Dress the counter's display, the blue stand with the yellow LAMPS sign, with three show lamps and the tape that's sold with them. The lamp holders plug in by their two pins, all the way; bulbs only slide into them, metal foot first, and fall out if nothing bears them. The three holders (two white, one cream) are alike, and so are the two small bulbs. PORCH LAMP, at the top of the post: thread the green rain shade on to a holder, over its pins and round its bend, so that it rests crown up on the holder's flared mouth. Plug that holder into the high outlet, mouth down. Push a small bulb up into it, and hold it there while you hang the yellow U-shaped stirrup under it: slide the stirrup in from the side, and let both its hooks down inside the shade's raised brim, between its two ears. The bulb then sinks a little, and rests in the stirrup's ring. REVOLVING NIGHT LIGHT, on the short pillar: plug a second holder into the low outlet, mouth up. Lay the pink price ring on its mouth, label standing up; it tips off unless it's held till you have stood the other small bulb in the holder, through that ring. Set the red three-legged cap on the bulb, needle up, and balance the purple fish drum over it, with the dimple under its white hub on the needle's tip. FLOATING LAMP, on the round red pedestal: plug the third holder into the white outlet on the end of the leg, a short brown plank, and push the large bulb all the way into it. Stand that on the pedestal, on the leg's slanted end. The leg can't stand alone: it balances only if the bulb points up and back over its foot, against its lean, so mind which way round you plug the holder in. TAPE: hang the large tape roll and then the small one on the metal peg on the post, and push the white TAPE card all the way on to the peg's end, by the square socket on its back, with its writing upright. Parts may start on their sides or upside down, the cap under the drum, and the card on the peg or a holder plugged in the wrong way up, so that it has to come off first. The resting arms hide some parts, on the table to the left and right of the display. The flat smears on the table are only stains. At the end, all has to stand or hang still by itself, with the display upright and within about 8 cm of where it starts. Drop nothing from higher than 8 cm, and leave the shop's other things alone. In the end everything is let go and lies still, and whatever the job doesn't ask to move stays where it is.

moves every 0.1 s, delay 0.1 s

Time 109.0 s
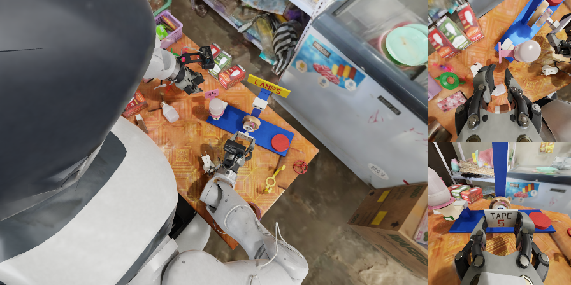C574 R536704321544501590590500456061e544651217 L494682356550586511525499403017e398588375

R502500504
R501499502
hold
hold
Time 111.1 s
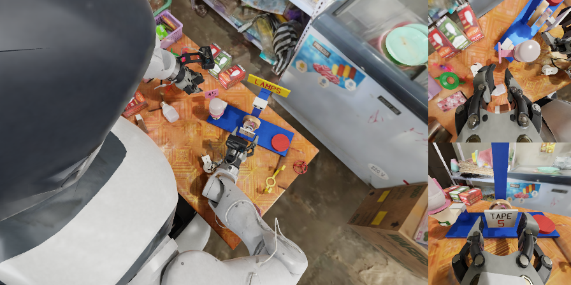C574 R538704325544501590590500456076e544651219 L494682356550586511525499403017e398588375

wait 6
R494500488
R488500476
R484501471497499501477
R485502473495498501477
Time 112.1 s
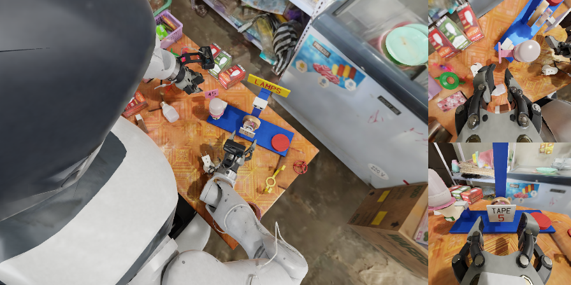C574 R534704318544502590590499456069e545650216 L494682356550586511525499403017e398588375

R486501481490496500485
R486502486485494500500
R487497491485493501500e519477493
R489497492484492501500e519475496
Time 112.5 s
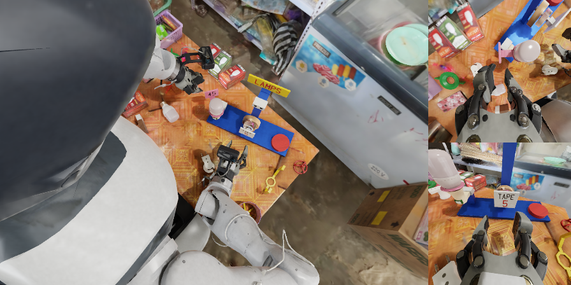C574 R528705312537520591593493464054e550644213 L494682356550586511525499403017e398588375

R490498492483492500500 L493507507500492500510
R489497494483492500500 L486513514500485500510
R488496495483492500500 L482517514499482501506
R488495495484492500500 L483516515499482501500
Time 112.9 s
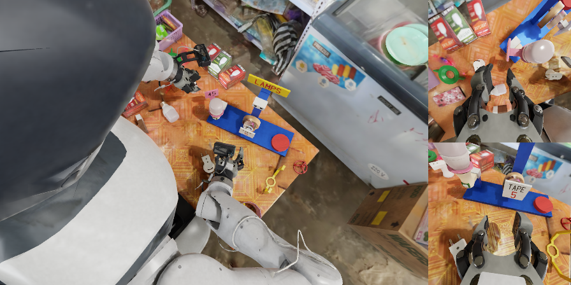C574 R523707309526544586597486478054e556634214 L490686362547586521542499409027e396591375

R489495494484493500500e510480503 L483516515499483500500
R489496493483493500500e510479509 L483517516500482500500
R488496494484493500500 L482517518500481501500
R487495496484492500500 L483517517499482501500
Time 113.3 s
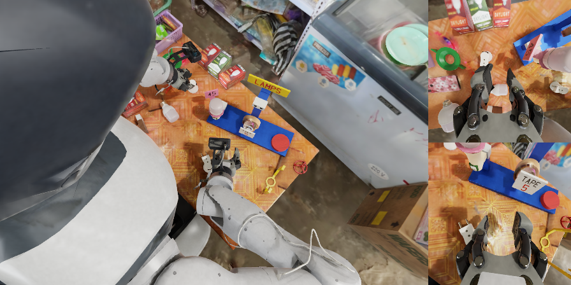C574 R518707305517568572598483493054e561623219 L482693369538586533566499425027e393598375

R486496496484491501500 L483517519500482500500
R487495497484491500500 L482517519500481500500
R487496495483492500500 L481517518500481501500
R486496496484491500500e500487520 L482517518500482501500
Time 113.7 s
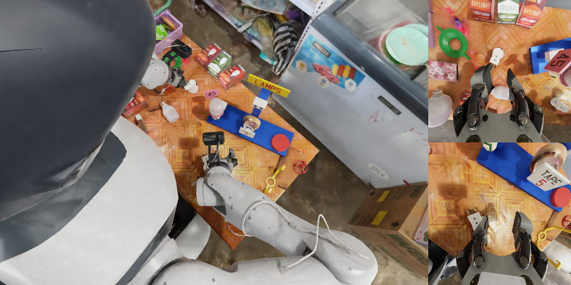C574 R513707302509583555599485507054e562616227 L475699375530587540582498443027e393602374

R487496497484491500500e499491518 L483516519501483501500
R488497497484493500500 L482517519500482501500e505508500
R488497497484493500500 L483516518500482501500
R488497497484492500500 L483516518501482501500
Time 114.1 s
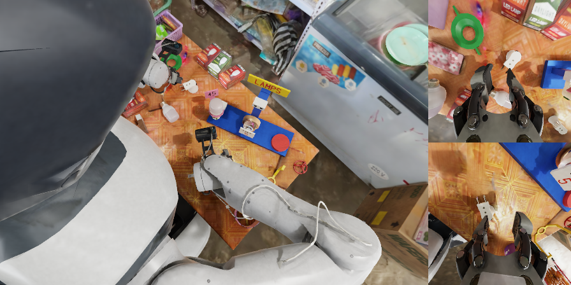C574 R507707298503594533597490521054e562611236 L468705383517587547594499467027e395604374

R494497500491495500500 L491510510500490500500
R495498501493496499500 L492510508500491500500e508498502
R493500496489495500500 L490509512500489500500e511497503
R492499499490495500500 L489509513501490502500
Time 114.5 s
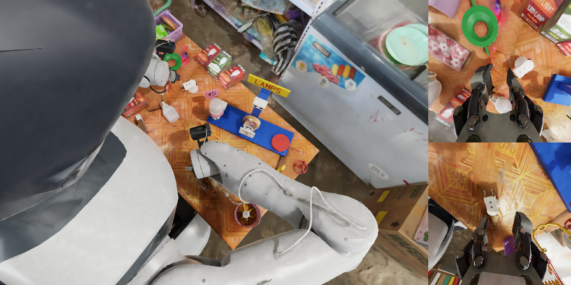C574 R504707296500599517595494530054e560608243 L463710387509587548599499483027e396607374

R496499501495497500500 L494505509501494501500
R496499500496497500500e497503506 L496505505500495500500
R497499498495498500500 L496505506500494500500e512493503
R496500499495498500500 L496505507501494500500e515491503
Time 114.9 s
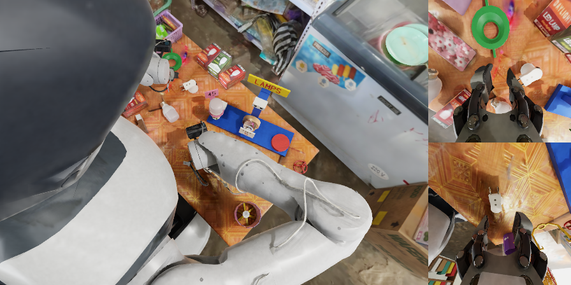C574 R502706296500600510594497534054e558608248 L460712389504587548600500493027e398606375

R496500498495498500500 L496502509502496501500
R496500499496498500500 L496503507501496500500
R496500499496498500500 L496504506500496500500
R497500499496498500500 L495505505500495501500e510495502
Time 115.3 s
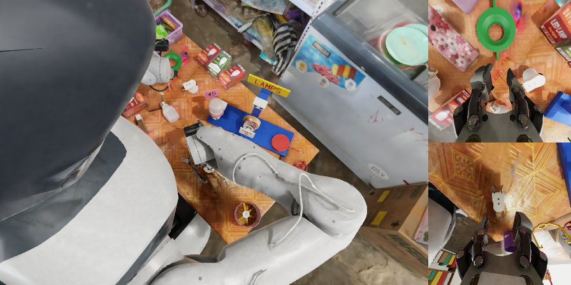C574 R501706295500600503593499537054e557608250 L458713392501587550600500498027e401605375

R498500500497499500500 L498503504501496500500e513492502
L500500504
L500499503
L500499502
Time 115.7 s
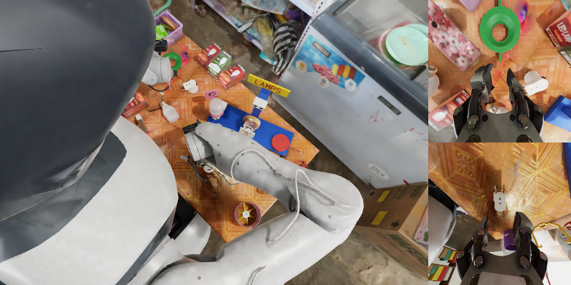C574 R501706295500600500593500538054e556609252 L458714392499587550600500502027e404604376

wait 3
R499511500 L500510506
R499520500 L501518510500501500500
R499519498 L499517508
R499516498 L499514507
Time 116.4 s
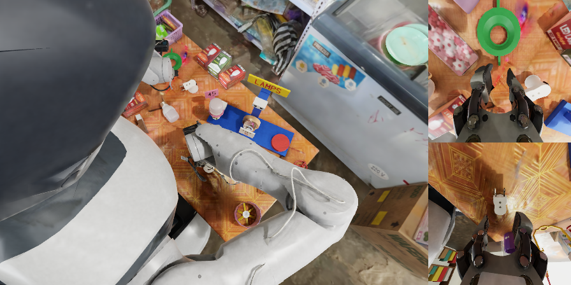C574 R500711295500600500593500538054e555611253 L458719395500587550600500501027e406605376

R499515500 L500513506e512502500
R499514499 L499511506e512501500
R499509499 L499507505
R500507499 L501505504
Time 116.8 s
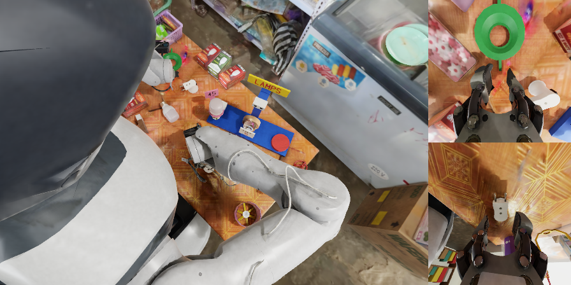C574 R500716295500600500593500538054e554614254 L458723397499587550600500501027e409606375

R500508500 L501506503
R500509499 L500507503
R500508499 L499507504
R500508499 L500507503
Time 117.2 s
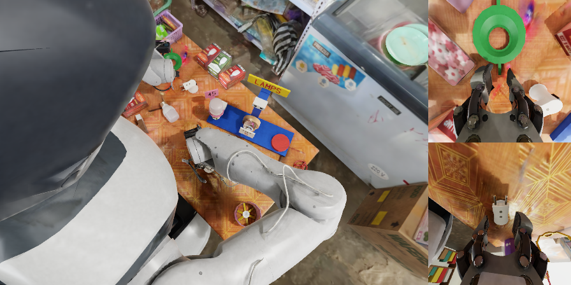C574 R500719295500600500593500538054e554616254 L458725399499587550600500501027e410607375

R500506500 L500505502
R500503500500499500460 L500503501500500501473
R500501500500499500460 L500502501500500500473
R500501500501500500460e501504497 L500501500500500500485
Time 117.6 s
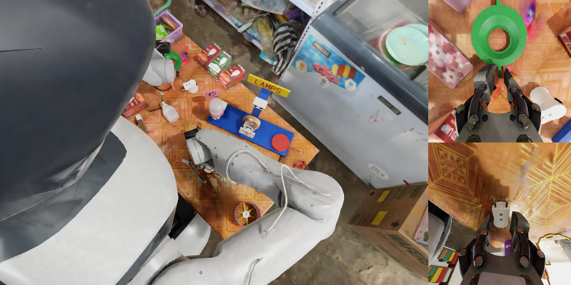C574 R500720295499600500592500538033e553616254 L459726399499586550600500501006e411608375

R500501500501500500468e501504497 L499501500500500500494
R500501499500500500468 L499501500500500500495
R500501498500500500468 L499501499499500500495
R500501498
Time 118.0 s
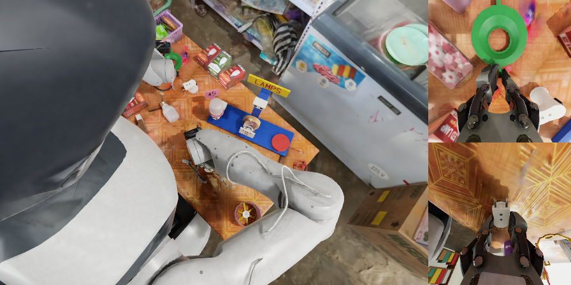C574 R500720295500600501592500538033e553617253 L459726399499587550600500501006e411608375

hold
hold
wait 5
R500487499
R500473499
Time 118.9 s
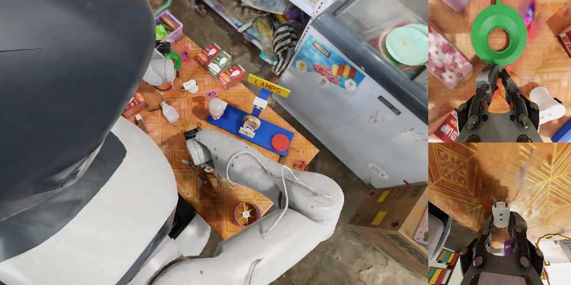C574 R500719294499600500592501538033e554616253 L459726399500587550600500501006e411608375

R502474503501506500490
R503483503501512500490
R503490501500516501490
R503492502500517502490
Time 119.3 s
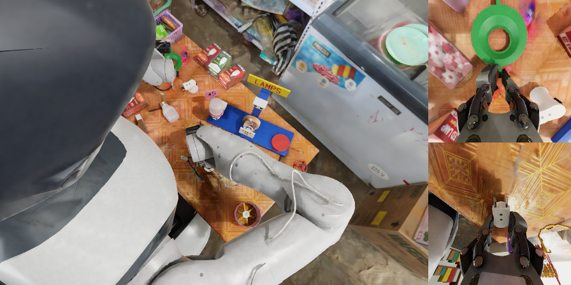C574 R501711295499600500597500524033e556614250 L459726399500587550600500501006e411608375

R503495501501517502490
R502496502501518501490e503514485
R501496501500519502490e502516485
R501497501501519502490 Le505497500
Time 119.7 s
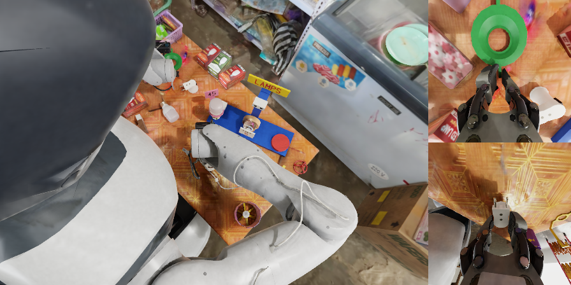C574 R502709295498600501600502498033e557618245 L459726399500587550600500501006e411607375

R503497501501519502490 Le506497500
R502497500500518502490
R502498502501519502490 L499486499
R502498502501519501490 L500472499
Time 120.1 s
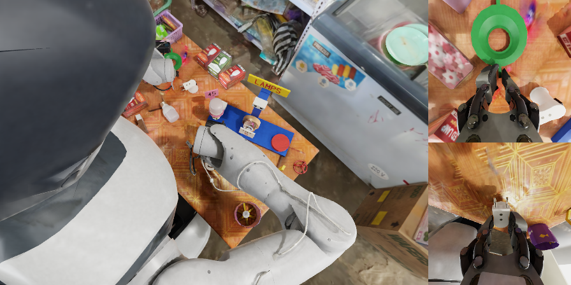C574 R501709295493600502596507473033e558618243 L458725399499587549600501501006e411605375

R510497503500522497490e498442530 L505467494496498498495
R515497503500525496490e497455522 L508470487492496496495
R515498503500525497490e497469514 L511474480487495495495
R512498503500524497490e498483506 L512477476485494494495
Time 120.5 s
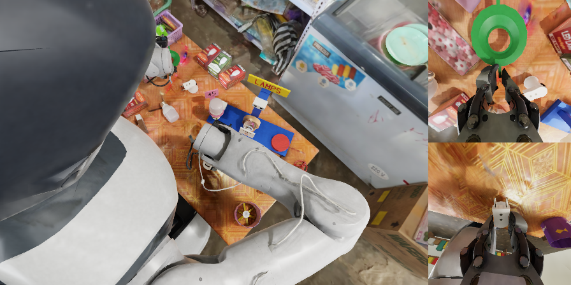C574 R503708296494600504584507446033e558607249 L459714393499592538600498506006e404598376

R507498504500520498490 L513478476484493493495
R503499503500518500490 L512478475483493493495
R501500503500519501490e501505498 L512477476484493493495e489484498
R502501504499519500490e499501502 L512478475484493494495e491485498
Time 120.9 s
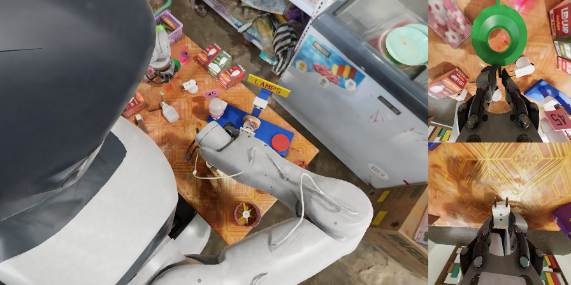C574 R505708297497600504562505421033e558606249 L463705381506599511598492520006e397593375

R502501505499519499490 L511478476484493494495
R501501505500519499490 L510479476484493494495
R499502505500518500490e495491511 L511478475484493494495
R500503505499518500490e493487515 L511479474484493494495
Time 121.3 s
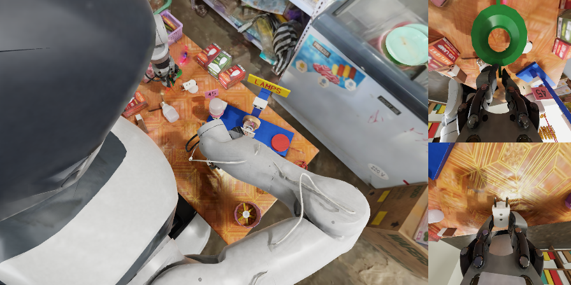C574 R504709298497600504540505408033e557606250 L466699371512599490595492531006e393589374

R504502506499517497490 L512479475484493493495e492492497
R503502506499517498490 L511479475484493494495e493492497
R500503505499516499490 L509479476484493495495
R500504505499516499490 L508480474483494494495
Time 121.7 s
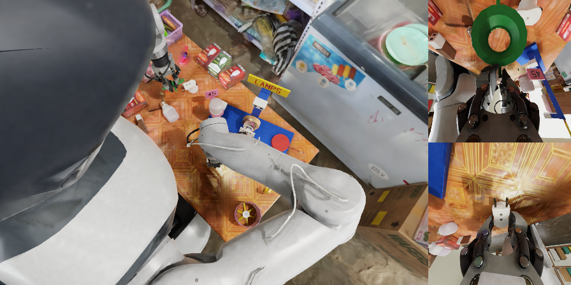C574 R506710300500600502515502401032e556605254 L470690360522592468590493543006e389588373

R499505504499514500490 L510479474484494494495
R499506504499513500490 L509480474484493494495
R500508504499511499490 L509479473483493494495
R499508503500509499490 L509480473483493494495e495498498
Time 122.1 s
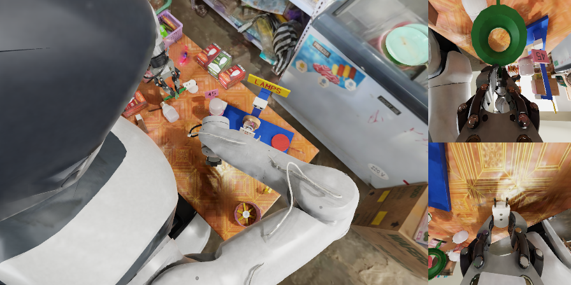C574 R506713301501600500496500400032e555607255 L474682349534579449585498553006e385589372

R499509502500505500490 L509482475485494495495e497498499
R499509501 L505486480487495496495
R500509501 L505488484489496496495
R500505501 L503493490494498498495
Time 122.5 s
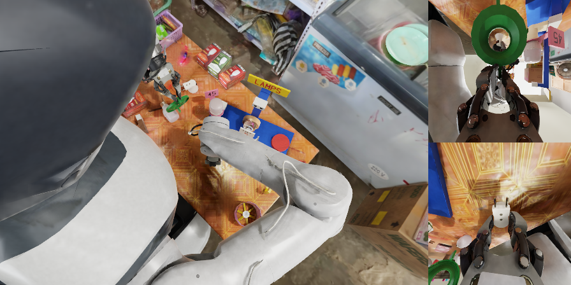C574 R505716301501600500492500400032e554610256 L477676340544565438580504560006e383589372

R500504501 L503494492496498499495
R500504501 L504492491495498498495
R499505500 L503493491495498498495
R499504501 L503494492496499498495e503495501
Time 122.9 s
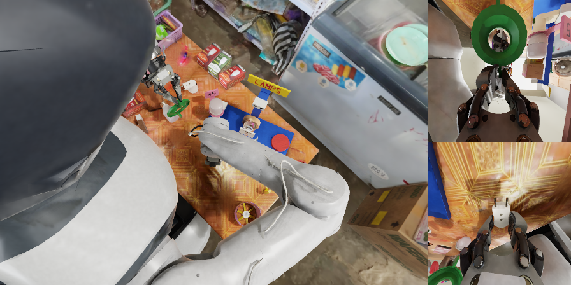C574 R505718301501600500492500400032e553611256 L478674337547560435578506562006e383590371

R500503501 L503495493497499499495e504495501
R500503501 L502496493497499499495
R500503501 L502496493497499499495
R500503501 L501496493496499499495
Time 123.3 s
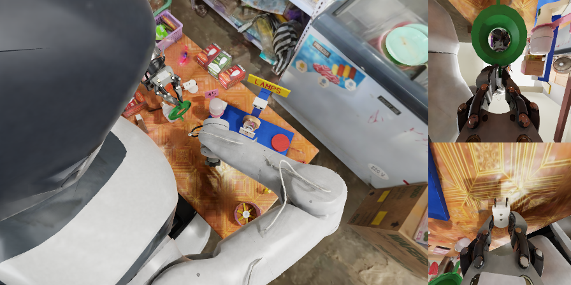C574 R505719301501600500492500400032e553612256 L479671334550555433577508563006e383589371

R500502501 L500497496
L500499498
hold
hold
